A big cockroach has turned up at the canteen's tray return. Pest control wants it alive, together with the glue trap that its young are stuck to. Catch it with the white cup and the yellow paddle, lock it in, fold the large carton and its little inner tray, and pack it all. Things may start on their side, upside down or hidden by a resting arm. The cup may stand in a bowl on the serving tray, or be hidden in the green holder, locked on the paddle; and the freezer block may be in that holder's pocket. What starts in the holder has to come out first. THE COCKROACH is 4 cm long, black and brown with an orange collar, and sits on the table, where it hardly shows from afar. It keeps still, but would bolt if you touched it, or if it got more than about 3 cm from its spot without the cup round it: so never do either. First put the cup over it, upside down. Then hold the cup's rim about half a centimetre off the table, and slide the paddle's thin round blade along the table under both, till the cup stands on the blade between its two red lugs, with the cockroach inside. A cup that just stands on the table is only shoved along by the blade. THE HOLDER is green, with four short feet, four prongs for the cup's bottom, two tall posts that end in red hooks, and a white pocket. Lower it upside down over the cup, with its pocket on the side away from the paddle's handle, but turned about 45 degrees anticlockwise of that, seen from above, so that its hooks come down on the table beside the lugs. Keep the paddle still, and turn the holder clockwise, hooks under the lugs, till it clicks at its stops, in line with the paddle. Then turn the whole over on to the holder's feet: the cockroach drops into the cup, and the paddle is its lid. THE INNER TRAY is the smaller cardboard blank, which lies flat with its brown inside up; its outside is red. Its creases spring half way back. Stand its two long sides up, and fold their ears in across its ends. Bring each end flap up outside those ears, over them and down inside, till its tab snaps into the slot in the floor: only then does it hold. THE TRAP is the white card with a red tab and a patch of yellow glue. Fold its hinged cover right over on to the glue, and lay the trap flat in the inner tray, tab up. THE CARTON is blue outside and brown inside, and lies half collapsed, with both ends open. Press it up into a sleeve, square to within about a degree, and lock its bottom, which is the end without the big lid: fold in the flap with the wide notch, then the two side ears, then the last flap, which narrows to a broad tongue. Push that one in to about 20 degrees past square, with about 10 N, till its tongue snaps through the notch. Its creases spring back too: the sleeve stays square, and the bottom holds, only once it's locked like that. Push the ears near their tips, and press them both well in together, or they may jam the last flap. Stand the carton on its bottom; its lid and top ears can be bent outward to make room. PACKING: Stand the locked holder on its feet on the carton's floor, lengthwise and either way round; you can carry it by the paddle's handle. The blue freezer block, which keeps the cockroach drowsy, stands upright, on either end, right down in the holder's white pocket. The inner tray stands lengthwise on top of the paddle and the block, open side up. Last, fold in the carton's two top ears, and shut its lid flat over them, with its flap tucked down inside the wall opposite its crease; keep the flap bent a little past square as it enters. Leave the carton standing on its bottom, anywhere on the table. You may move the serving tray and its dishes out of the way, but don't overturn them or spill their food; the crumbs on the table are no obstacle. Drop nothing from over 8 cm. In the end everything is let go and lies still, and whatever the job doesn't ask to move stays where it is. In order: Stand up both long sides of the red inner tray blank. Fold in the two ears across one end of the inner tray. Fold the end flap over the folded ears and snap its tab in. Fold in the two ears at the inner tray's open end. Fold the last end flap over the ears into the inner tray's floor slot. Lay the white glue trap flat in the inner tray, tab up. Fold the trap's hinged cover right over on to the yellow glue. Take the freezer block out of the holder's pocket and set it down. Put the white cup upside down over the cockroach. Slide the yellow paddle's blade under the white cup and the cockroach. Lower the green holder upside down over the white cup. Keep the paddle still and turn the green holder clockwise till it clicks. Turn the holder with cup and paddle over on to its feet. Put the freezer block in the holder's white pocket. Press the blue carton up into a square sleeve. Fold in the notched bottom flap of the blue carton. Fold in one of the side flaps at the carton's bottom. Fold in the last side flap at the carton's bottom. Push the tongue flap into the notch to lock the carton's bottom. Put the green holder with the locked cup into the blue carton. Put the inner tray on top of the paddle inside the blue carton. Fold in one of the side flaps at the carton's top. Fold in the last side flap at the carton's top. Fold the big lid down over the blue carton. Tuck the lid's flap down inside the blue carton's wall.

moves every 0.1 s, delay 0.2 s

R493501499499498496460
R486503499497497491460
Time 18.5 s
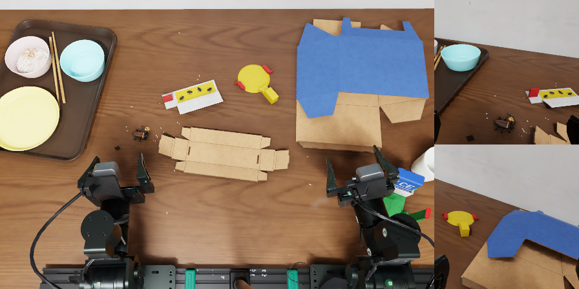C570 R565682310483508598595473519091 L445686311494516599599492507090

R477505498496495485460
R476505499496496481475
R476501499498497478487
R477497501500498477500
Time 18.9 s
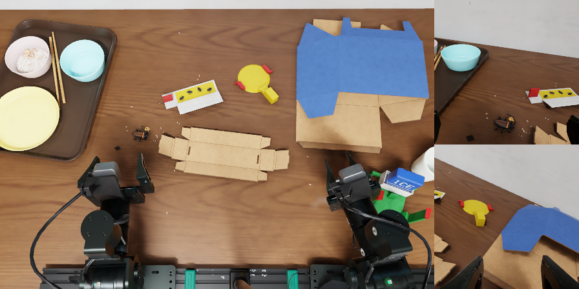C570 R557687309474517595589466530035 L445686311494516599599492507090

R476495502501498476500
R475497503501498475500
R473499504500497475500
R471500505500497476500
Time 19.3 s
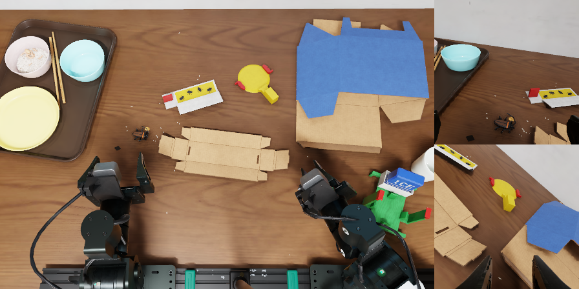C570 R545695306469533589572447545027 L445686311494516599599492507090

R467500506500496477500
R464500506500495477500
R462500506500494478500
R460501505500494479500
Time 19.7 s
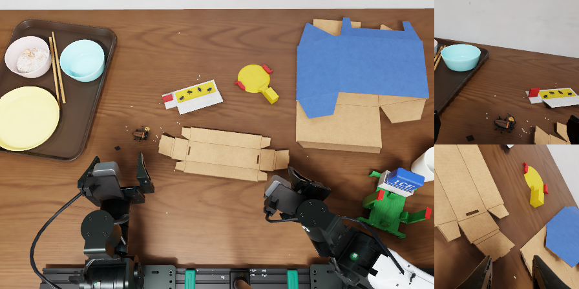C570 R534703304473551582546432557027 L445686311494516599599492507090

R458503504499493479500
R457506503498492479500
R466501505499495486500
R475495506501497492500
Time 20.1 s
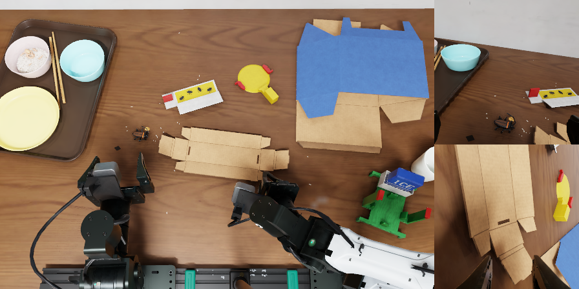C570 R522711303482564575518427566027 L445686311494516599599492507090

R485490506503499498500
R489488506503500501500
R491488506503500502500
R491488506503501502500
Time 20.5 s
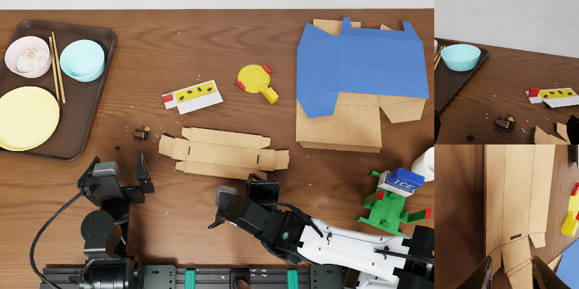C570 R517714303486568572505428569027 L445686311494516599599492507090

R491488506503501503500
R491488506503501503500
R491488506503501503500
R491488506503501503500
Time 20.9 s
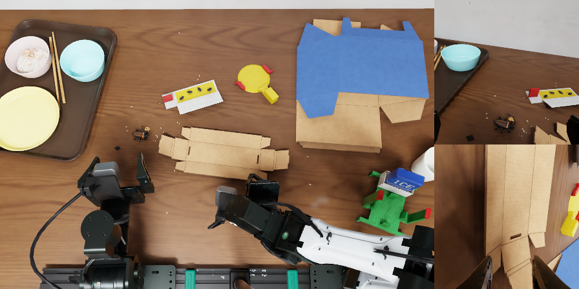C570 R517714303487568572505428569027 L445686311494516599599492507090

R491488506503501503500
R491488506503501503500
R491488506503501503500
R493490505503501502500
R496494502
R498498501
hold
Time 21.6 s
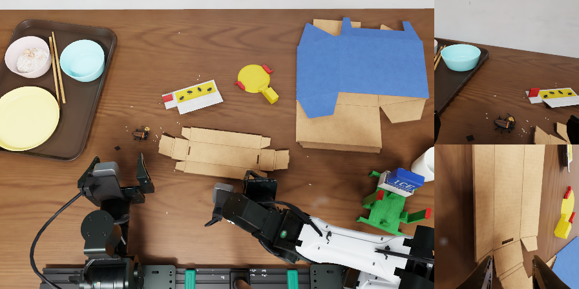C570 R515711305486566574507426567027 L445686311494516599599492507090

hold
R498498500
R498498500
R498498500
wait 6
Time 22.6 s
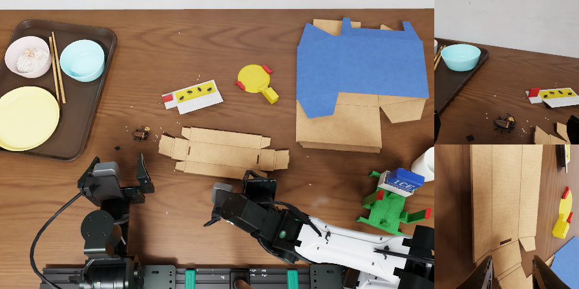C570 R515711305486566574506426567027 L445686311494516599599492507090

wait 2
R496506499500501501500
R491512498500503502500
R493526497500503501500
R498534497499504500500
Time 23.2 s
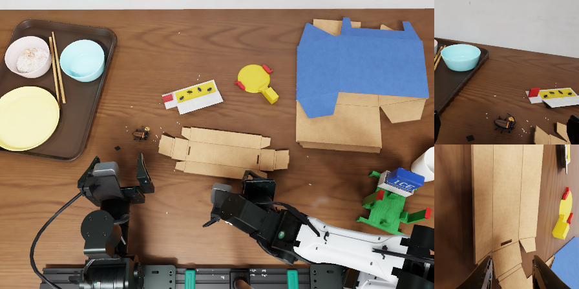C570 R514713304486566574506426567027 L445686311494516599599492507090

R505535496498502499500
R509533494496501498500
R511529492496499498500
R511528491495499497500
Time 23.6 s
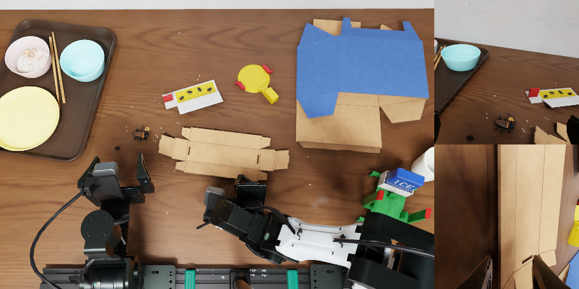C570 R511720304487566574509426567027 L445686311494516599599492507090

R513522497495499497500
R514516505496500498500
R511511510497499498500
R509508514497499498500
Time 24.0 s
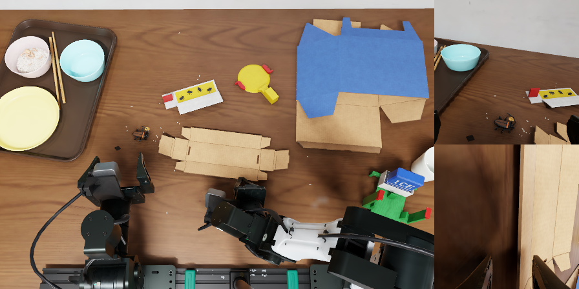C570 R511724304487566574509427567027 L445686311494516599599492507090

R507509511497498497500
R505509510498497497500
R504509506497496497500
R504509502497497497500
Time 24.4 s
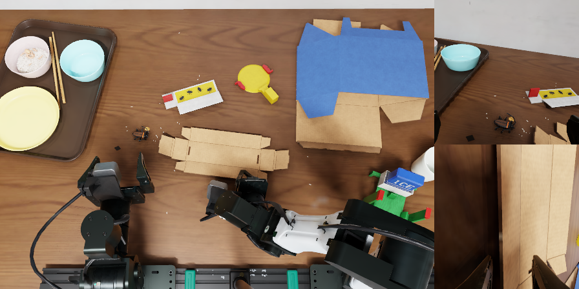C570 R512724309488566575511426567027 L445686311494516599599492507090

R504509499497497498500
R504509499497498498500
R504509499496498498500
R504509499496498498500
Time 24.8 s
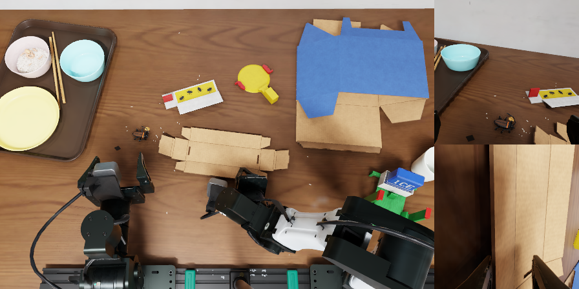C570 R512724310487565575509426566027 L445686311494516599599492507090

R504509499497498499500
R504508499497498499500
R505509498496499499500
R505509498496499499500
R505509498496499499500
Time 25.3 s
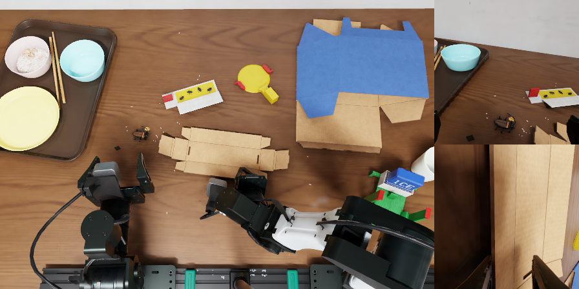C570 R512724310487565575509426566027 L445686311494516599599492507090

R505509498496499499500
R505509498496499499500
R505509498496499499500
R505509498496499499500
R505508499497499498500
R505508498497499498500
R504508498497499498500
R504508497497498498500
R504508497497498498500
R502503497499499499474 L506501502497507500500
R500498496500499500474 L512502503494514501500
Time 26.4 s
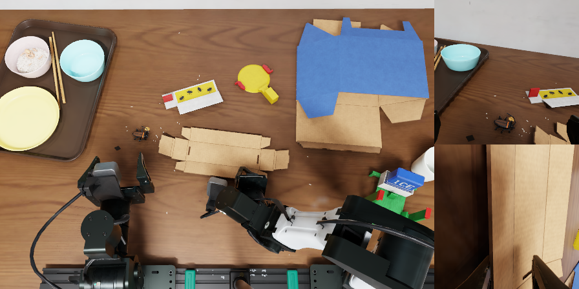C570 R512724311487565575509426566027 L445686311494516599599492507090

R500495497502500500492 L523504505489525501500
R500497494 L535499506489535501500
R501498495 L543497506489542500500
R500498495 L547499505489545500500
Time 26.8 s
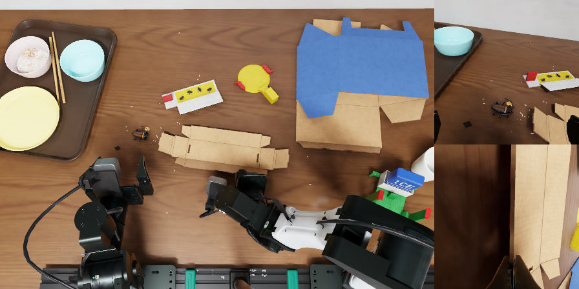C570 R512724311488565575509425566003 L446692312504528596600490499090

R499492493499499501498 L549497504490547500500
R498486492497498502498 L548494504492547500500
R500478484494496503498 L544494504494546500500
R502473477490494505498 L541493505496545500500
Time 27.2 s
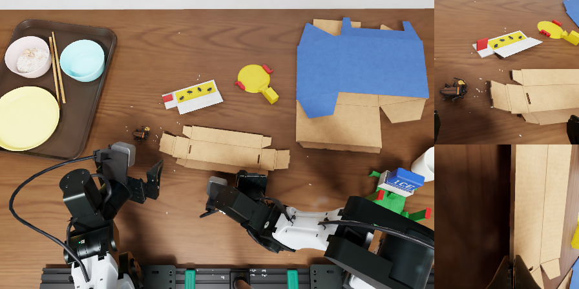C570 R513723311489566575509426567003 L457697313541548577591481464090

R510481466483492507498 L539493506497544499500
R517492458476492508498 L537494509499543499500
R510508468472493508498 L535495511500542498500
R502519483471496507498 L534498511500541497500
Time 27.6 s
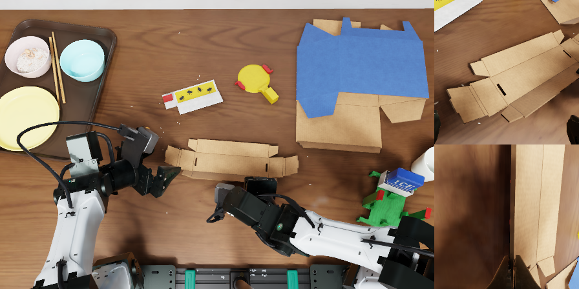C570 R517718302487576563503437577003 L469701313569560540568464436090

R497520491469496506498 L532501512500541497500
R494513495468496505498 L531504513499541497500
R494506497468496505498 L530506513499540496500
R494505496468495505498 L529509513498539495500
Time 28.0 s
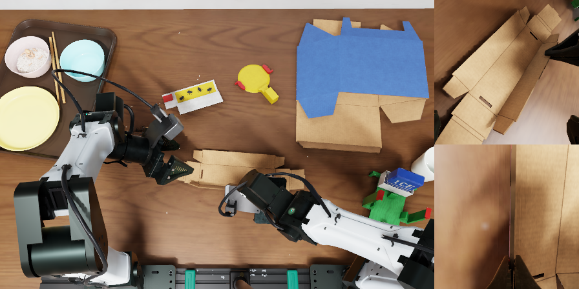C570 R521721299483591538507463593003 L480703313579561496536449422090

R496505496468495505498 L521508511501530495500
R497506496468495505498 L513508509505521495500
R497506495475495504498 L506503506506512496500
R497506495483495504498 L503501505505507497500
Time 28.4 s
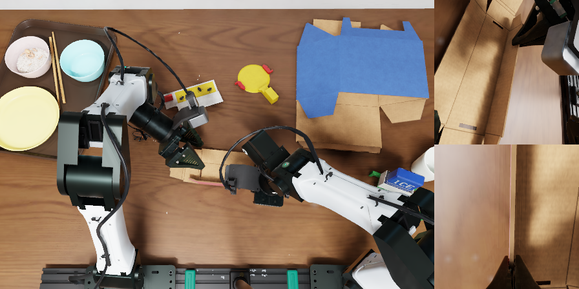C570 R520722301480598500510502599003 L488705316573556460503439421090

R497506493491495503498 L503501503503504498500
R497506492494496503498 L503502502502503498500
R498506491495496502498 L504501502
R498506491495497502498 L504501502
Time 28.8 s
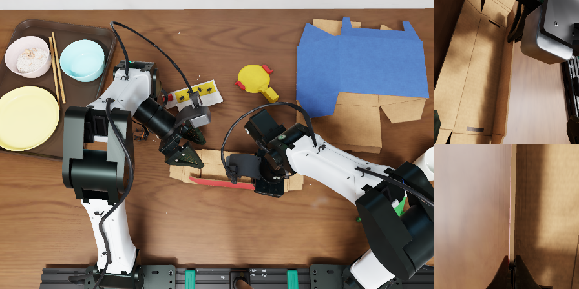C570 R521722302479597489509513599003 L488705316571556458499442419090

R498506491496497502498 L504501503
R498505491496498502498 L504501503
R498506491496498502498 L504501503
R498506491496498502498 L504501502
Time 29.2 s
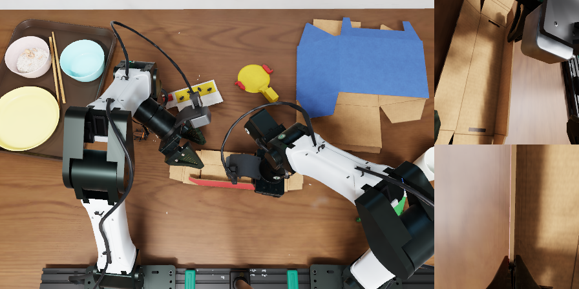C570 R520722302479597489508513599003 L488705316571557458498442418090

R498506491496498502498 L504501502
R498506491495498502498 L503501501
R498506491496498502498 L502500502
R498506491496498502498 L502500502
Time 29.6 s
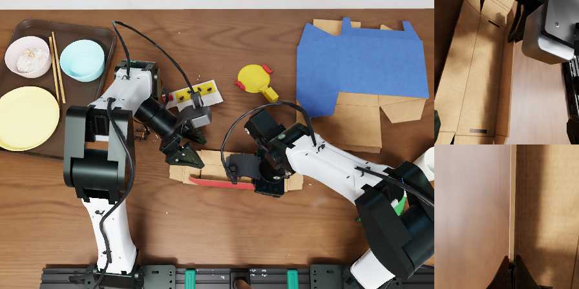C570 R520722302479597489508513599003 L489705316571556458497442418090

R498506491496498502498 L502500502
R498506491496498502498 L502501502
R498506491496498502498 L502501502
R498506491496498502498 L502500501
R498506491495498502498 L502500501
R498506491496498502498 L502500501
R498506491496498502498 L502500501
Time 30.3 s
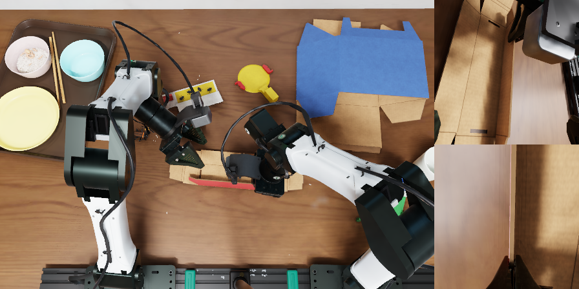C570 R520722302479597489508513599003 L489705317571556458497442418090

R498506491496498502498 L502500501
R498506491496498502498 L502500501
R498506491495498502498 L502500501
R498506491496498502498 L502499501
R498506491496498502498 L502499501
R498506491496498502498 L501499501
R498506491496498502498
R498506491496498502498
R498506491496498502498 L508504505
R498506491496498502498 L514509509500500498500
R498506491496498502498 L517519510
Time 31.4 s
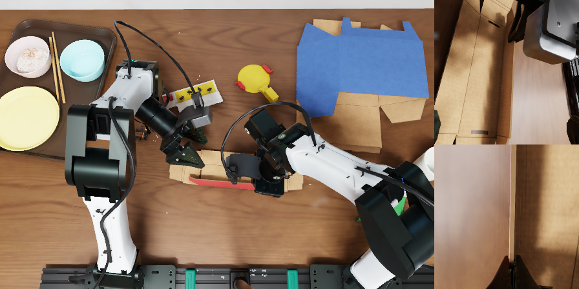C570 R520722302479597489508513599003 L489706317571556457496443418090

R498506491496498502498 L516526508498500499500
R498506491496498502498 L508531501496499501500
R498506491496498502498 L501533495496499502500
R498506491496498502498 L497528492496499503500
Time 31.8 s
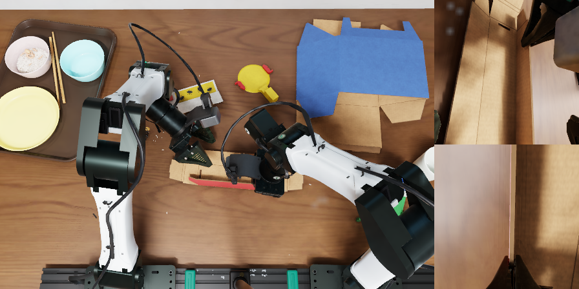C570 R520722302479597489508513599003 L494713319570556456493444418090

R498506491496498502498 L495524489494499504500
R498506491496498502498 L496513487496499503500
R498506491496498502498 L496505483498499503500
R498506491496498502498 L495502478497500503500
